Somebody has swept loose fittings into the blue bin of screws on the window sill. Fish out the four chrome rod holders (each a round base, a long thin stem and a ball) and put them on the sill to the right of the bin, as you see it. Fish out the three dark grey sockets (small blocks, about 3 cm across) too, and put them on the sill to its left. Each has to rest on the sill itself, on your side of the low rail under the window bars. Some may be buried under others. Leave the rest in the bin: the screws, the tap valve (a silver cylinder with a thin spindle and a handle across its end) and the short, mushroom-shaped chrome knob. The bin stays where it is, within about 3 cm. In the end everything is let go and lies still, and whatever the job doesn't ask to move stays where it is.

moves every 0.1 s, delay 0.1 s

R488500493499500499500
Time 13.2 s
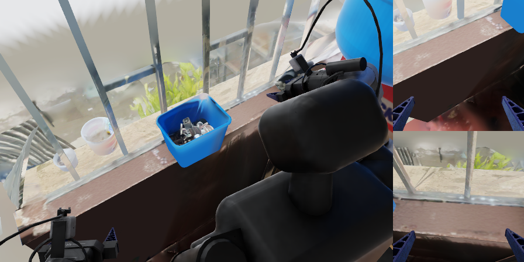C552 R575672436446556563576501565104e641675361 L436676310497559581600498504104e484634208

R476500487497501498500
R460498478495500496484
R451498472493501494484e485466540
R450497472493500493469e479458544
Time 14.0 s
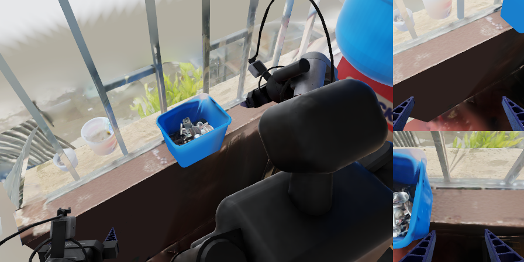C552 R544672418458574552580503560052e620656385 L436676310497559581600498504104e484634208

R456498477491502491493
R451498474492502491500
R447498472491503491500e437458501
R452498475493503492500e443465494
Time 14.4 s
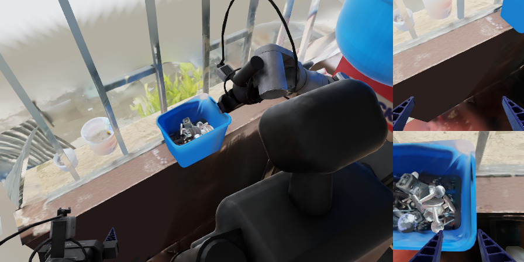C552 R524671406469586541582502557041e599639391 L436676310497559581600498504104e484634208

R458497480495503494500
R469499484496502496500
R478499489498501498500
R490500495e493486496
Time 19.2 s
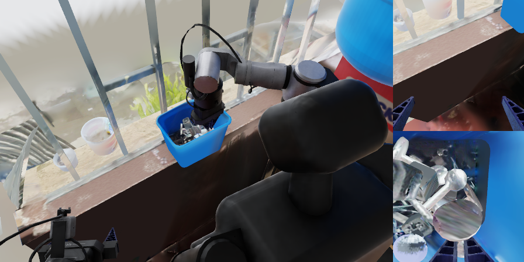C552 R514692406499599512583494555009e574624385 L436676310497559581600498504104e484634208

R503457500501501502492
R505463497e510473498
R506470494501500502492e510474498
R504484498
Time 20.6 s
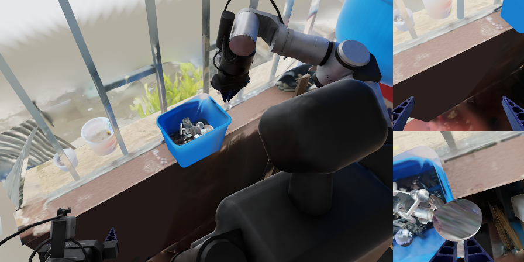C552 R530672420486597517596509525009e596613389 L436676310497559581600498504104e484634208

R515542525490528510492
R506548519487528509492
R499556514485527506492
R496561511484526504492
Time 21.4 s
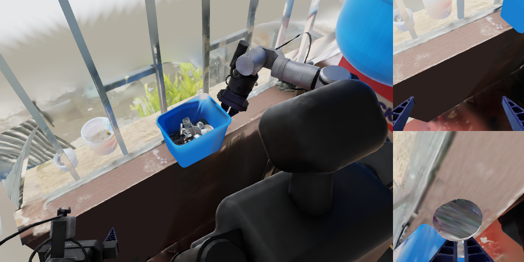C552 R531713432476597502588523459009e597635392 L436676310497559581600498504104e484634208

R499519502
R500512500
R500505501
R500503500
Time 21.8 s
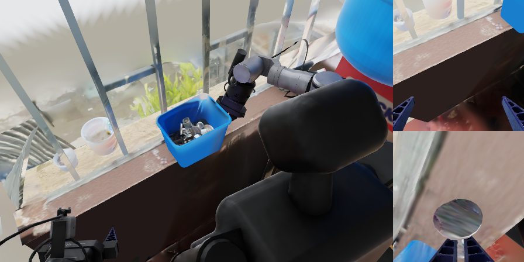C552 R530720433476597502588523458009e595640391 L436676310497559581600498504104e484634208

R500502500
R500502500
R500502500
R500502500
R500502500
hold
R500502499500500500522 L504510509
R500502499500500500522 L509521519499499499500
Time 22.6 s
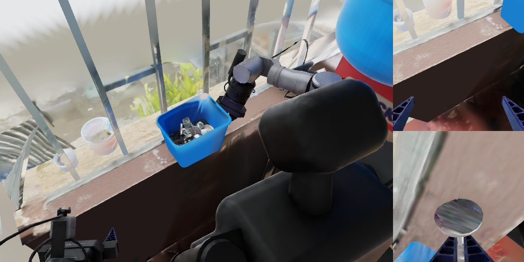C552 R530721433476597502588523458012e594640391 L436677310497559581600499505104e483634208

R500501499500500500516 L517533531498500498490
R500500500 L520541538498500498491
R504486499 L522539538498499497484
R507472499501499500500 L522535534497499497488
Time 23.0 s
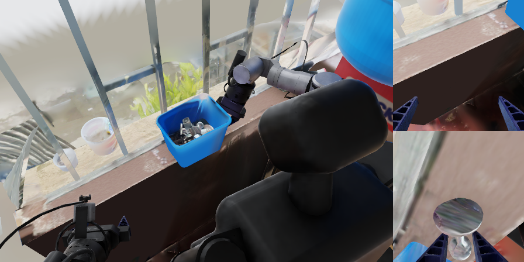C552 R531720432476597502588523458030e596639391 L441690324495560580600498508093e473630213

R513461499508492500500 L519528529497500497486
R518458496514486500500 L518524527498501497491e469513523
R526462498518481498508 L516518530499500498487e475536518
R529466499521478496508 L516514533498499498490
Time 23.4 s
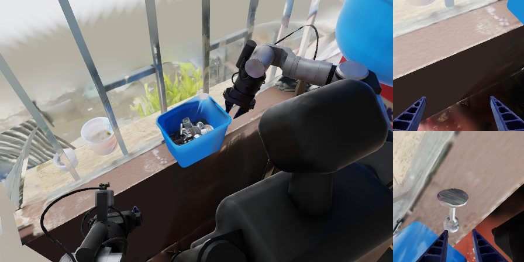C552 R539705433476596513593526473032e610630391 L447702336496564577599494510075e457627224

R533470503522478495507 L518504537498500498486
R534474505521478494500 L520496539498500498490
R537477507520481493500e540489484 L520484537498499499484
R538478508519482492500e539491481 L521474534498499499488
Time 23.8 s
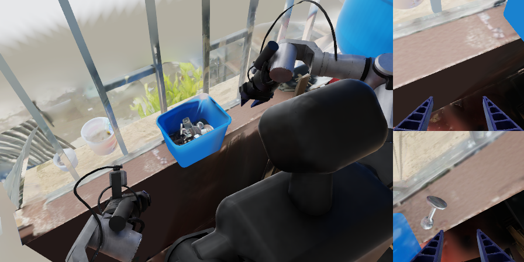C552 R554693436477590536597520512040e627621387 L454704350496567574599491514057e447637237

R530484505513488494500 L520468529498500499491
R521488504507493497500 L518468524497500498500
R510494502503496499500 L516469522497499499500
R502497500 L514470521497499499500e490504537
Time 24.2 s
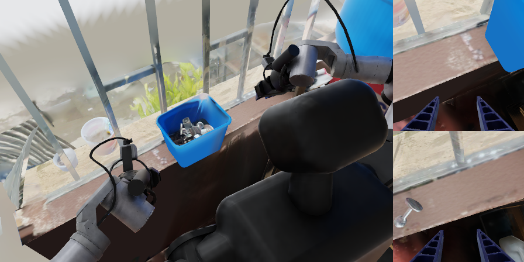C552 R565687439477585547595509529040e638618381 L462692361497571570598489516045e438634254

R499499499 L517471521497499499500e492513541
L518471523498499499500
L522470526497499498500
L525470529496498498500
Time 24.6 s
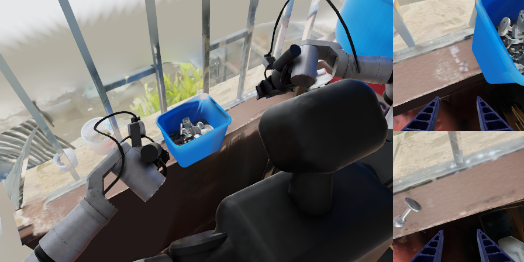C552 R566687439477585547595509530040e639618380 L469681369496575566597488519045e436637273

L532473538496498498500
L537478544495498497500
L538494548495498498500
L536507550495497498500
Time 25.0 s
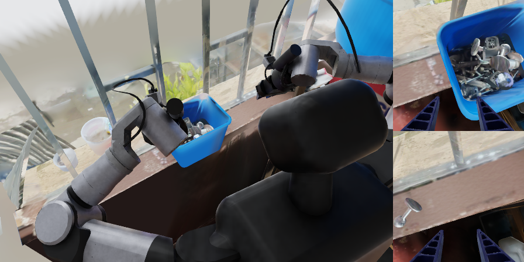C552 R566687439477585547595510530040e639618380 L483672386497580560596485523045e442639302

L528523542495498498500
L520529537496498499500
L511528525497499499500
L505521517e508504508
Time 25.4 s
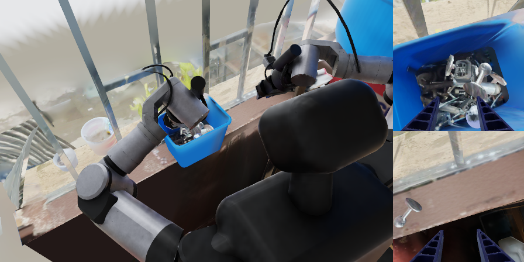C552 R566687439477585547595510530040e639618380 L494680402498583556595484527045e454641320

L500512509e503500503
L500504502
hold
hold
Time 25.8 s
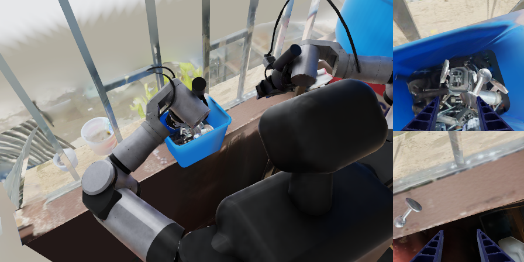C552 R566687439477585547595510530040e639618380 L495685406498583555595484527045e455642322

hold
L501503503500500500495
L501506505500500500495
L501509505
L500506503
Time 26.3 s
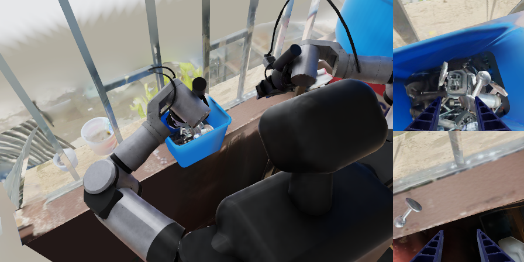C552 R566687439476585547595510530040e639618380 L495686407498583555595484527041e456643323

L499507503
L499508504
L500510504
L500510504
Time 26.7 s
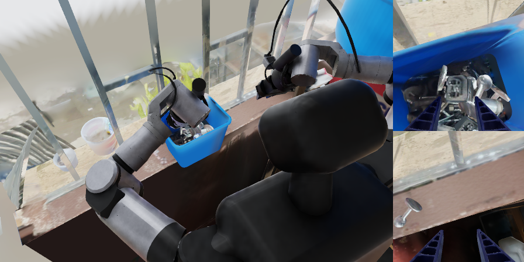C552 R566687439476585547595510530040e639618380 L495688409498583556595484527041e457644323

L500510505
L499511505
L499510504
L499507502
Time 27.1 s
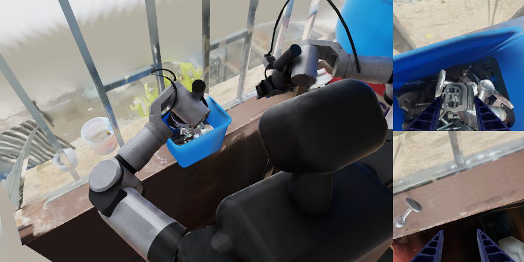C552 R566687439476585547595510530040e639618380 L495691411498583556595484527041e458645324

L500504500500499500460
L500502500500500500460
L501502499499500500472
L501502499499500500473
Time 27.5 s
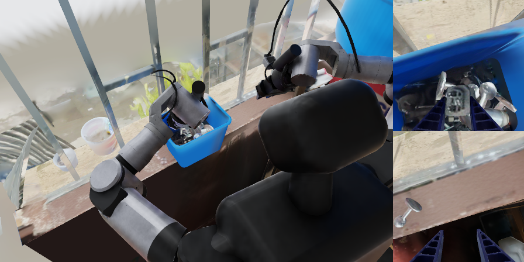C552 R566687439476585547595510530040e639618380 L495692412498583556595484527029e458646324

L501502499500500500473
hold
hold
hold
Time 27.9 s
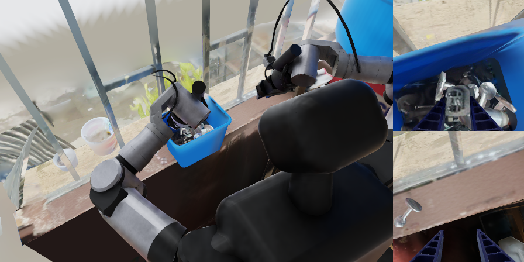C552 R566687439476585547595510530040e639618380 L495692412498583556595484527028e458646324

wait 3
L499492498499500500490
L499484497498501501490
L496467494495503503490
L494455491491505505490
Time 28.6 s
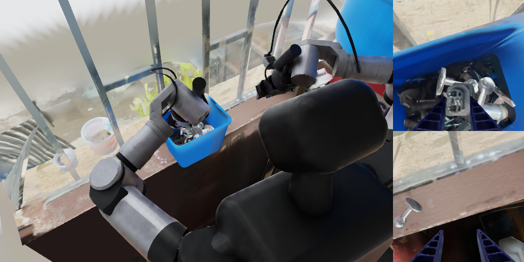C552 R566687439476585547595510530040e639618380 L495689409498586552596487526028e459643325

L493456492493505505490
L495464492495504503490
L496480495498502501490
L497489501e499490499
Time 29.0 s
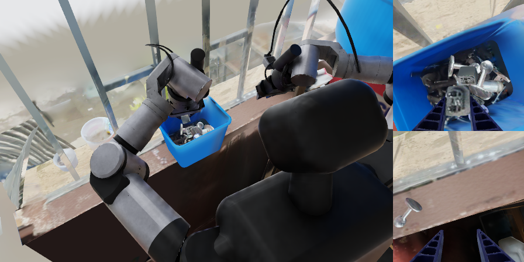C552 R566687439476585547595510530040e639618380 L493675405496591542598494520028e461633328

L499497501e499494499
L499497502
L500497501
L500496501
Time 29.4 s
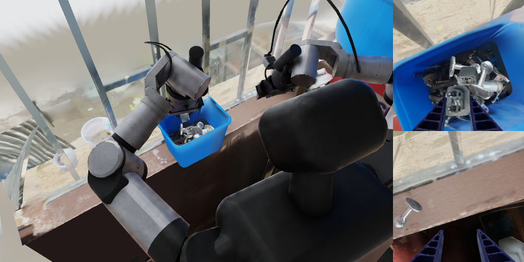C552 R566687439476585547595510530040e639618380 L493675405497591542598494520028e460631328

L499497501
L499498501
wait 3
L489495491501500501490
L479491482
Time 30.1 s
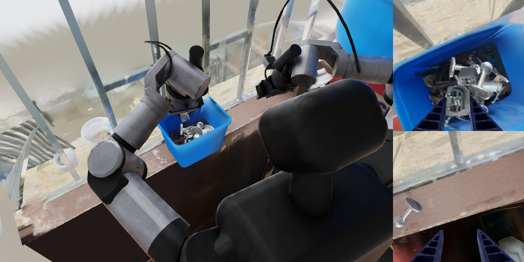C552 R566687439476585547595510530040e639618380 L492673404496590543598494520028e459630326

L462494476503501502490
L451496474505502503490e462497454
L447512474506502503490e462504446
L449526476507503503490
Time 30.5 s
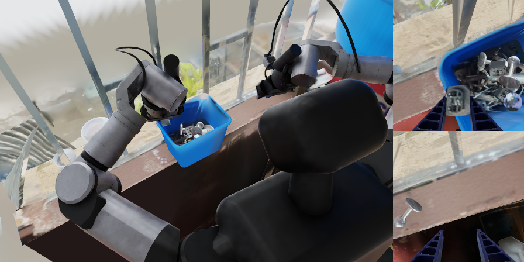C552 R566687439476585547595510530040e639618380 L475670396494587549598496519028e447630312

L460545478505503503490
L470554484506502504490
L486565489505502503490
L497569493503502503490
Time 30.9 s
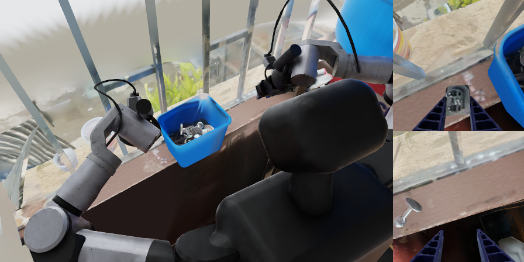C552 R566687439476585547595510530040e639618380 L458687390491580560599500515028e438638292

L507565497502502502490e505543491
L512558499502502501490e509544495
L511543501
L508532500
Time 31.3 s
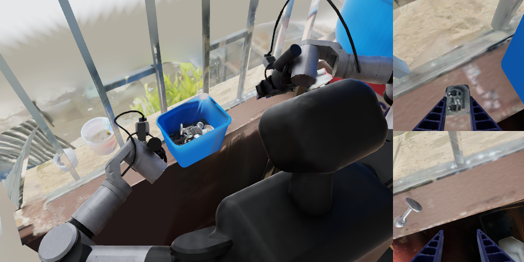C552 R566687439476585547595510530040e639618380 L460711390489576564599503513028e439652288

L504521500
L503516498
L501508499
L501505498
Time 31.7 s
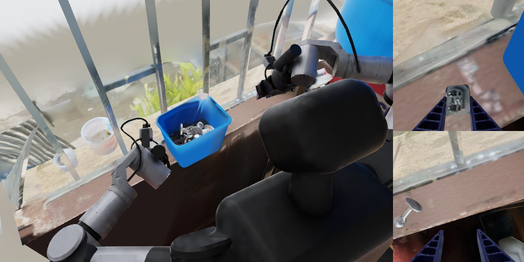C552 R566687439476585547595510530040e639618380 L461718390489576564599503513028e441657289

L500503498
L501503498
L500503499
L500503499
L501502499
L501502499
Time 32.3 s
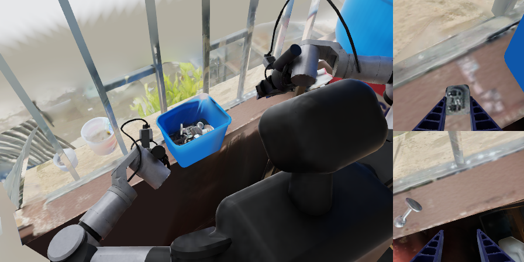C552 R566687439476585547595510530040e639618381 L461719390489576564599503513028e441657288

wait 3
R489495492499497498500 L501501499500500500522
R478489484497493497500 L501500499500500500522
R461481476494484496492 L500500500500500500518
R454477472492479493492
